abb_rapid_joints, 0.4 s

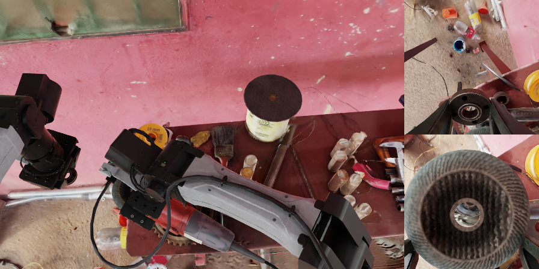R joints 54 125 113 -57 0 -6, 299 102 124, 21 28 -94, 86 -51 4, 95. L joints -8 103 94 -78 -1 -76, 339 263 170, 6 1 -100, 92 -39 5, 38. Camera 25 1 844, 49 -2 -87, -8 -100 -2
T_ROB_R: MoveAbsJ [54.0,125.3,112.6,-56.7,0.0,-5.9], vmax, fine, tool0;
T_ROB_R: g_MoveTo 95.2;
T_ROB_L: MoveAbsJ [-8.4,102.5,94.2,-78.3,-1.2,-75.6], vmax, fine, tool0;
T_ROB_L: g_MoveTo 38.3;

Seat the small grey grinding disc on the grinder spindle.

T_ROB_R: MoveAbsJ [54.0,125.8,115.1,-57.0,0.8,-5.3], vmax, fine, tool0;
T_ROB_R: g_MoveTo 83.3;
T_ROB_L: g_MoveTo 27.3;
